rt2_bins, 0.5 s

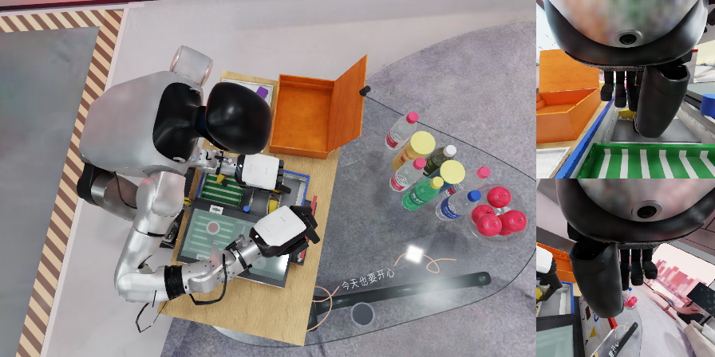R 302 -140 377, 53 -1 -85, 45 85 28, 39, tips 6 85 207, -10 174 199, -14 78 131, -32 79 122, -52 87 115. L 206 2 206, 22 -34 -91, -95 13 -27, 24, tips -57 -96 195, -70 -167 185, -50 -79 119, -66 -79 108, -83 -83 96. Camera 234 -315 1457, -4 27 -96, 99 16 0

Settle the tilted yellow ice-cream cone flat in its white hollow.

0 128 128 128 128 128 128 156 128 128 128 128 128 128 128 128 128 128 128 128 128 128 128 130 126 127 128 128 128 255 128 128 128 128 128 128 128 128 128 128 128 128 128 128 128
